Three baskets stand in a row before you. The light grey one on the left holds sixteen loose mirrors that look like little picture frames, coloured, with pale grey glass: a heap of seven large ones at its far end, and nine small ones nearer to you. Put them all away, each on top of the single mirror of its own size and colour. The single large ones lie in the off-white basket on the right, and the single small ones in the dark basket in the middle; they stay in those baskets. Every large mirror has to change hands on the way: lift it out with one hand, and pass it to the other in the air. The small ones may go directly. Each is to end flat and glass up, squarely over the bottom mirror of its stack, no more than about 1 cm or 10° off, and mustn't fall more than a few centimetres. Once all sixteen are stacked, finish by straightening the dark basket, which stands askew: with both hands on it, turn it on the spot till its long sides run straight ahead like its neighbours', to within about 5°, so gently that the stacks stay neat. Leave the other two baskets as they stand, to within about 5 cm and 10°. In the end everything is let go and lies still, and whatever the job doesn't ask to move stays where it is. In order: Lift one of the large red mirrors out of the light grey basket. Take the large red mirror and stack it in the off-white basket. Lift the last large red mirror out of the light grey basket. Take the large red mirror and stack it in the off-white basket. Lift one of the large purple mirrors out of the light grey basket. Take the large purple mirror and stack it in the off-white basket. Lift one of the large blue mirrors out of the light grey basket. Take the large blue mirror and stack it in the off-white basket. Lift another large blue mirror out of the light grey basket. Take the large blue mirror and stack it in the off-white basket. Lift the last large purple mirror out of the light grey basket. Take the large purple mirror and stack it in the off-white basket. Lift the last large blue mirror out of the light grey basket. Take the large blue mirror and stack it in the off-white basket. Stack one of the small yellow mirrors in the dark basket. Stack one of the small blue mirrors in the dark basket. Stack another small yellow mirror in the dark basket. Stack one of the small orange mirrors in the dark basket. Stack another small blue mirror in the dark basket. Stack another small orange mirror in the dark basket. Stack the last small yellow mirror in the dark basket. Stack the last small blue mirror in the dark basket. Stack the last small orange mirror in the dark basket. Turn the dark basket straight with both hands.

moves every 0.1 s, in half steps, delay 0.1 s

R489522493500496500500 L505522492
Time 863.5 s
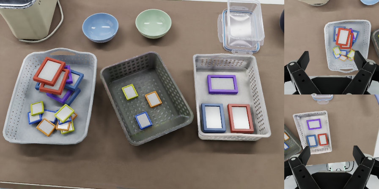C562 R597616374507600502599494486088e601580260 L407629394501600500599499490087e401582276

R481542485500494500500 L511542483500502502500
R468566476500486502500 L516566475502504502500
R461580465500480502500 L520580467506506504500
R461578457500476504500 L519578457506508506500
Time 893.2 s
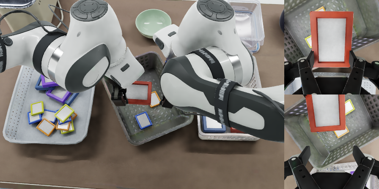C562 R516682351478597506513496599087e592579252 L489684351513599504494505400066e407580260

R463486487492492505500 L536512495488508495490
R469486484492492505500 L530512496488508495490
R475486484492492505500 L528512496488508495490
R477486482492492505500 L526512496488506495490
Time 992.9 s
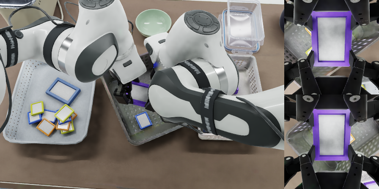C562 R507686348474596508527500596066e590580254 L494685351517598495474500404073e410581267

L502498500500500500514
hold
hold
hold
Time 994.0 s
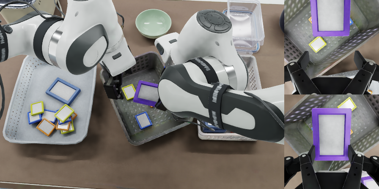C562 R518689352475597506524500597066e591580253 L484684358516599495473500404087e408581267

R575488511502494502490 L414498498500510500500
R575488513500494502490 L414502496500512500500
R584490518500492502490 L402506499500512500500
R571490515500494502490 L416504496498510500500
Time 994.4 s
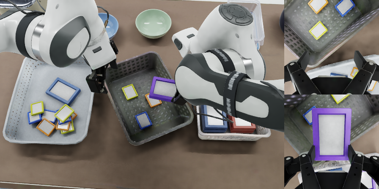C562 R529689356476597505521500598066e593580253 L473685362516599495469500405087e406580266

R574490519500494502490 L412504498498510498500
R572490521500492502490 L410504498498512498500
R580492524500490502490 L402506501500512498500
R564490522500492502490 L417502496500510498500
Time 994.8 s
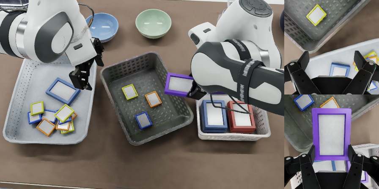C562 R541690360477597504518500598066e594579254 L461687366515599494466500406087e404580267

R566492525500492502490 L417502496500510500500
R566492529500492502490 L416504496500512500500
R575492537500490502490 L406506499498512498500
R561492534500492502490 L421504496498510498500
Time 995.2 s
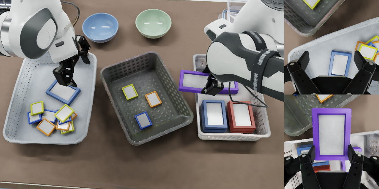C562 R551690364477597504514499599066e596580255 L450689369515599494462500408087e402580267

R563496538498492502490 L419506496498510498500
R565502541498492502490 L420512498498512498500
R574506549498490502490 L412516502498512498500
R561506542498492500490 L428514499498510498500
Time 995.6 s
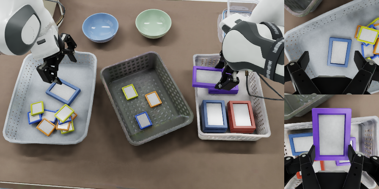C562 R562690368477597503511499599066e598580257 L438691372515599494459501409087e401580268

R561518542498490500490 L434534501498510498500
R559530542500490500490 L440552500498512500500
R561538540500488498490 L444564502498512500500
R555534536500490498490 L452562505498510500500
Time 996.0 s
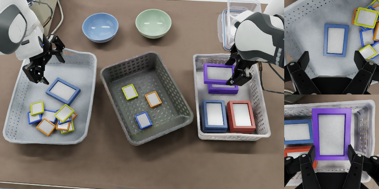C562 R571694372476597501508500600066e599581262 L429695373514599493455500411087e400581270

R540536533500492498490 L470560502500508498500
R524536528502494498490 L486554499500506498500
R516534525504494498490 L496548496502504496500
R512530521504496498490 L500540494502504494500
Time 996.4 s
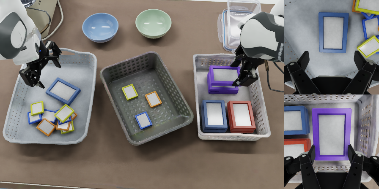C562 R575700375476597499505502600066e600583267 L424703374512599492452499412087e402581274

R511524519504496498490 L503534492502504494500
R511520517 L505528492499502492500
R511518517504496500490 L505526492499502492500
R513516517504496500490 L508524493499500492500
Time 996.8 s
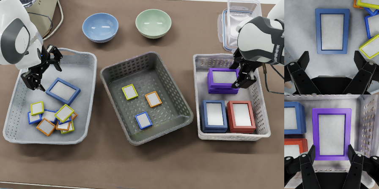C562 R576704375477597499505502600066e600584270 L424707374511599492451498413087e403582276

R513516515 L508526493501500492500
R513514515 L510522493501500490500
R511508515 L510518493501500490500
R509504513 L510512493499500490500
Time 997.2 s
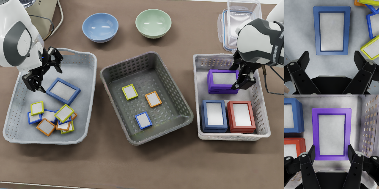C562 R576706376477597499504502600066e600584271 L424710374511599492451498413087e403582277

R509500513 L510508493499500492500
R507498514 L510504493501500492500
R507498514 L510504493501500492500
R507498512 L508504493501500492500
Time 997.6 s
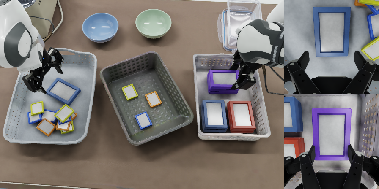C562 R577706376477597500504501600066e600584272 L424710374512599492450499413087e404583278

R505500508 L506502494
R500500506 L502500496
R498500504
R496500502 L502496498
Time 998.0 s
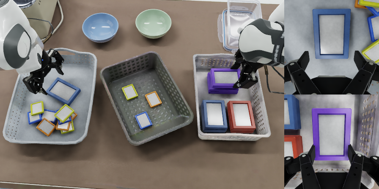C562 R578706377477597501503500600066e600585272 L424711373514599492450500413087e403583278

L502496498
L502496498
L500496498
L500496498
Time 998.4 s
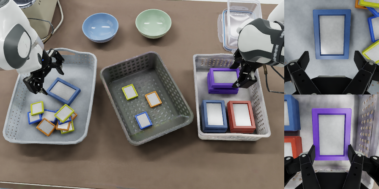C562 R577706377477597501503500600066e600585272 L425711373515599492450501413087e403583278

L500496498
L500496498
L500496498
R500508498 L502504498
R500514498 L502512496
R498518498 L504518496
R498522498 L504522498
R500522498 L504524500
R500522496 L504526502
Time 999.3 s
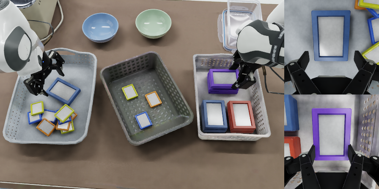C562 R577709378477597500503500600066e601585273 L425713372515599493451501413087e403583277

R500518496 L504524504
R500512494 L502520506
R500506494 L501518508
R500502494 L501516508
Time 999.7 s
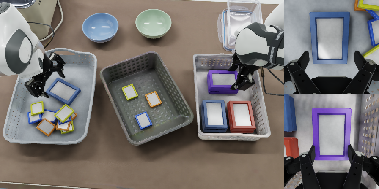C562 R577711378477597500503501600066e601586275 L425714372515599493451502413087e404583278

R502502494 L501516508
R502502494 L501516508
R502502494 L501512508
R502502494 L501508508
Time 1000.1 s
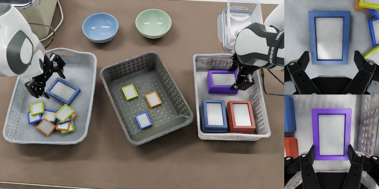C562 R577711378477597500503500600066e601586275 L425716372515599493451501413087e404583279

R501502492 L503500508
R501500492 L503496508
R501500492 L502496504
R501500492 L502496500
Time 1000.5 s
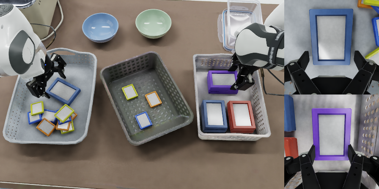C562 R577711378477597501503500600066e601586275 L425716373514599493450501413087e405583280

R501500492
R499500492 L502498496
R499498492 L502498496
R500498494 L500498496
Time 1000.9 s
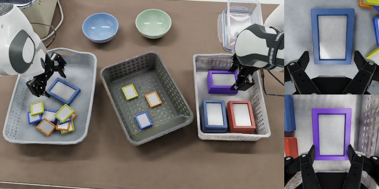C562 R577711378477597501503500600066e601586275 L425716373514599493450501413087e405583280

R500498496 L500498496
L500498496
hold
hold
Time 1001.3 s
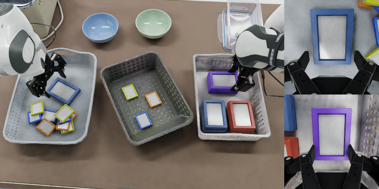C562 R577711377477597501503500600066e600586274 L425716373514599493450501413087e405583280

hold
hold
hold
R498498500500500500514 L500498500500498500463
R498498500500500500511 L500498500500498500463
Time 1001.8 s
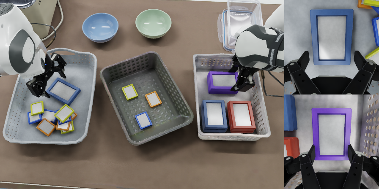C562 R577711377477597501503500600066e600586274 L426716373515599492450501413087e405583280

R498498500500500500511 L500498498500498500463
L500498498500498500478
R498496502 L500500498500498500484
R498496502 L500500498500498500484
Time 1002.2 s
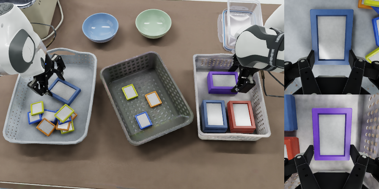C562 R577711377477597501503500600076e600585274 L426716373515599492450501413066e405583280

R496474502 L500476498500498500484
R496450500 L500452498
R482416495500506500500 L506412496
R469390490500514500500 L510380493
R438388478500520500500 L529366486500498504490
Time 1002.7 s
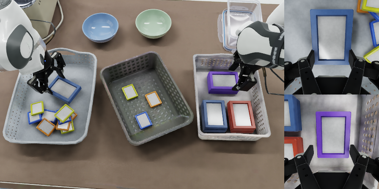C562 R576703376477597501504500600076e600584269 L428708373517598491451501413066e403582276

R415396468500522500500 L548368476502496506490
R405426461500522500500 L566402471503498508490
R405456457500520500500 L576436468503498508490
R417480458500518500500 L572464471503498508490
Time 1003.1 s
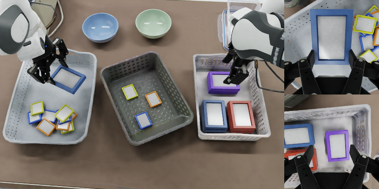C562 R562689371477597503514500599076e598580260 L438691370519598491453501412066e401580268

R423490459500518500511 L570484473501498510490
R423492463500520500511 L572490475501498510490
R423490467502520500511 L572490475503498508490
R421486468504520500500 L575490477503498508490
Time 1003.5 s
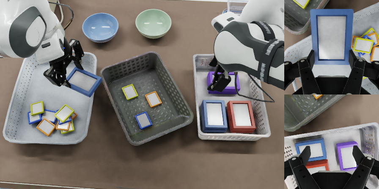C562 R550687364477597503521502598087e596579255 L451689365518598491454500411066e402580265

R419484468504518500500 L577488478502498506490
R421484468504518500500 L577488480504496506490
R421484468504518500500 L581490482504496506490
R421484468506520500500 L585492484504496504490
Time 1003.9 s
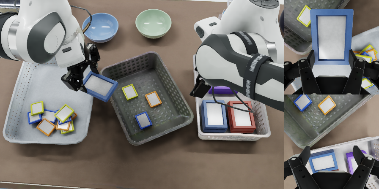C562 R537685358477597504528502596087e594579251 L464687360517598490454499411066e403580265

R424486469506518500500 L583494486504496504490
R424486469506518500500 L587496490504496504490
R428486471506518500500 L586500492502496502490
R434486477506516500500 L582502496
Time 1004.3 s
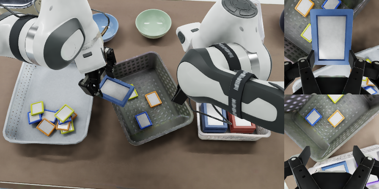C562 R524683352477597506536503593087e593579249 L476685355516598491455499411066e405580265

R451488485506514498500 L566506503
R461490493506510498500 L559506506
R468490498506508498500 L551506508502496502490
R470490500506508498500 L547506509
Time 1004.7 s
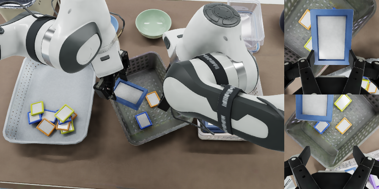C562 R517682347477597507540503592087e592579247 L485684353516598491455498411066e408580266

R472490504506506498500 L541506507
R472490506506506498500 L537506507
R474488508506504500500 L531506510
R475488510506504500500 L529506510
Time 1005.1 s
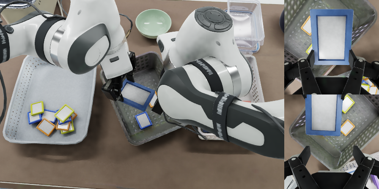C562 R514682345478597508541502591087e592579247 L489684352516598490456498410066e409581267

R475488510506504500500 L529506510
R475488510506504500500 L529506508
R479488512504504500500 L525508510
R485490515504504500500 L519508511
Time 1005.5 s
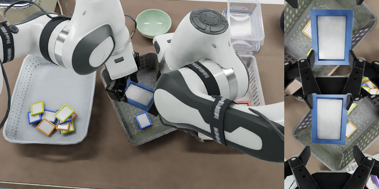C562 R512681344478597508542502591087e591579247 L492684351516598490456498410066e410581267

R489490517504504500500 L513508513
R491492517 L511508515
R491492517 L509508515
R491492517 L509508513
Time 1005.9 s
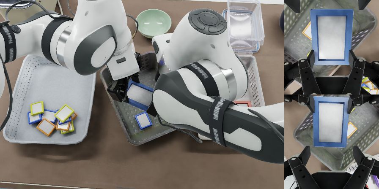C562 R511681344478597508542502591087e591579246 L492684351516598490456498410066e410581268

R491494517 L509508513
R491496513 L507506512
R493502509 L503504510
R494506506 L496502506
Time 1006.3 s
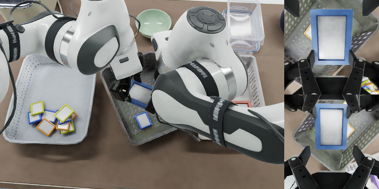C562 R511679345478597511543500590087e591579247 L494685352516598491457499410066e411581269

R496508504 L494500504
R498506504 L492498503
R498504504 L492498503
L494498500
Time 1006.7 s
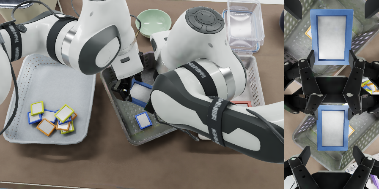C562 R510680346478597510543500590087e591579247 L494685353515598491457499410066e412581270

L496498500
L496498498
L498498498
L498498496
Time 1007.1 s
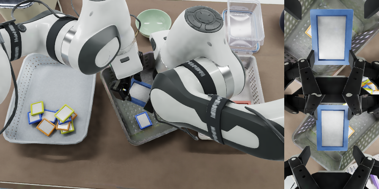C562 R510680346478597510543500590087e591579248 L494685353515599492457499410066e412581270

L498498496
L498498496
L498498498
L498498498
L498498498
L498498498
R496508502 L498498498
R492516505 L498498498
R488522507 L498498498
R487522509 L498498496
R487524509 L498500496
R489524509 L498500496
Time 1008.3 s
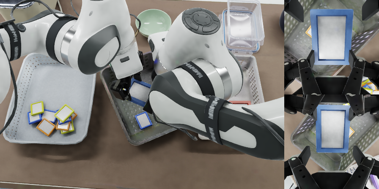C562 R509682347478597510543500591087e590579250 L494685353515599492457499410066e412581269

R489524509 L498502496
R489524509 L498502496
R488522507 L498502496
R490516507
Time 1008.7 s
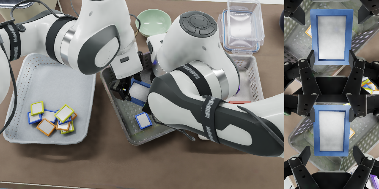C562 R508685347478597510542500591087e590580252 L494685353515599492457499410066e411581269

R490510505
R492506505
R492504505
R492504505
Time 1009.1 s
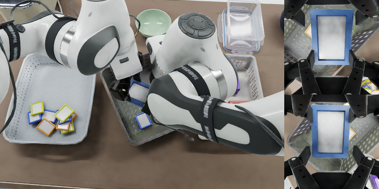C562 R508685348478597510543500590087e590580253 L493685353515599492457499410066e411581269

R494504502
R494504502
R496504500
hold
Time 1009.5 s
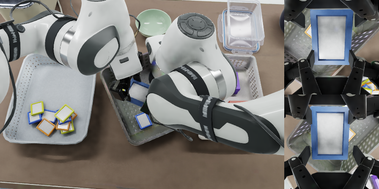C562 R507686348478597510543500590087e589580253 L493685353515599492457499410066e411581269

hold
hold
hold
hold
R500498498502500500463
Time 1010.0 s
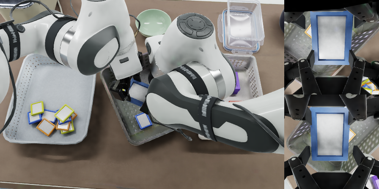C562 R507686348478597510543501590087e589580254 L493685353515599492457499410066e411581269

R500498498502500500463
R502498498500500500463
R504498498500500500480
R506498500500500500485
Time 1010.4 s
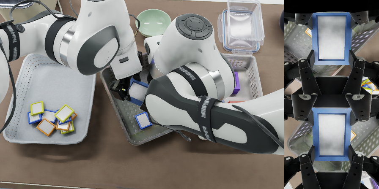C562 R507686348478597510543500590066e589580254 L493685353515599492457500410066e411581269

R506500500500500500485
R506500500500500500485 L502500498500500500522
R506500500 L502500498500500500522
R506500500 L502500498500500500522
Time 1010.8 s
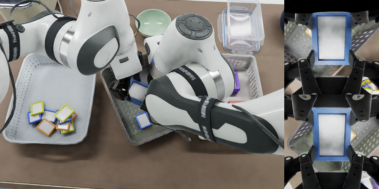C562 R507686348478597510543500590066e589580254 L493685353515599492457500410072e411581269

R504500500 L500500498500500500515
hold
hold
hold
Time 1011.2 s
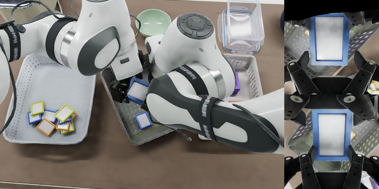C562 R507686348478597510543500590066e590580253 L494685352515599492457500410087e411581269

hold
R525500486 L488492507
R548500476 L479488510
R568498473500516500490 L459484513
R580492470500532502490 L443482514
R584488472500544502490 L424488507500506504500
R584486474500552502490 L414496500502512506500
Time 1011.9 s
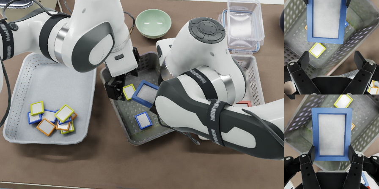C562 R517687346480597511552501586066e591579247 L488683354515599492459499409087e409581267

R583488478500554504490 L409506490505514508488
R581488480500554504490 L407512485505516508488
R579490482500554504490 L406514481505516508489
R579490484500556504490 L406516481505518508500
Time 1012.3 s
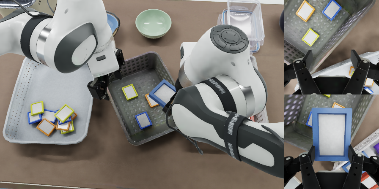C562 R529686343484598515572501570066e593578238 L475684353510599493455498411075e405580263

R577490484500556504490 L407514483504518506500
R577490484502556504490 L407514485506516506500
R579490484502554506490 L407514485506516506500
R579490482502554506490 L409514486506516506500
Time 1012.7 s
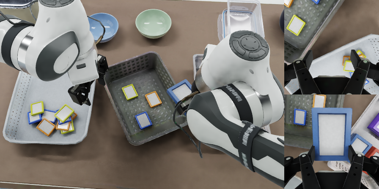C562 R540686342488598518587502549066e594579230 L462687350505600493450496413075e401579257

R579492484502554506490 L411518488508518505500
R579492484502556504490 L413520490508518505500
R575504485502556504490 L417528492510516505500
R571514483500556504490 L419532492510516503500
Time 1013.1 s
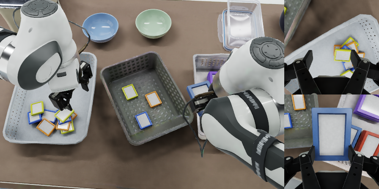C562 R551686340492598521597503524066e594580224 L449691347500600494446495416075e397579252

R557536484502550504490 L429544493510516503500
R543550489502544504490 L440548496508516503500
R528548492502532504490 L458540499508514501500
R514546495502522504490 L474530504506512500500
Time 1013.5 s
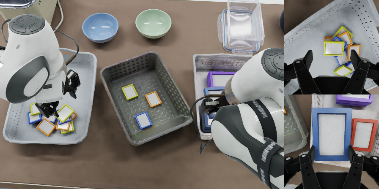C562 R559693338496598522600503503066e593580221 L440698345497600496442495418075e395579249

R502540500502514504490 L485520509506510500500
R494538502502508504490 L489514513506508500500
R492538505500506504490 L491512517506508498500
R490534507500506504490 L491512517506506498500
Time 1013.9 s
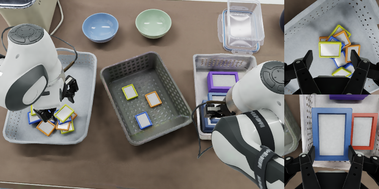C562 R560697337497597523600503500066e592580222 L438701344496600497441495419075e395579249

R491532509498506504490 L491512517504506498500
R491528509498504504490 L491512517504506500500
R491528509 L493512517504508500500
R491528509 L493512519504508500500
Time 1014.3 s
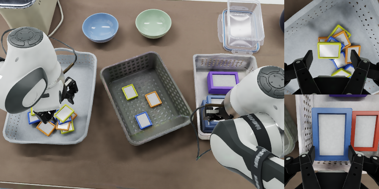C562 R560701337497597523600503499066e592580225 L438702343496600498441496419075e395579249

R491522509 L495512518504506498500
R492516507 L495510520502506498500
R492510507 L495508520502506498500
R492508507 L495506520502506498500
